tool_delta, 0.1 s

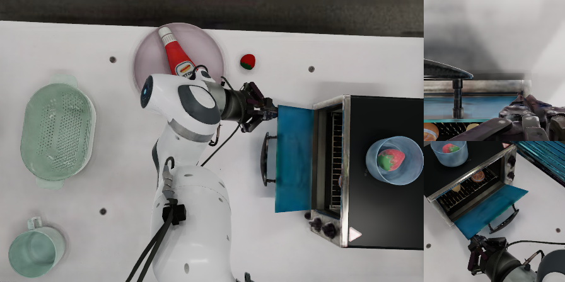R 206 948 114, 79 61 -1, 3 -2 100, 0. Camera 1055, 3 100 4, 100 -3 0

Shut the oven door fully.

R423494513502499498501
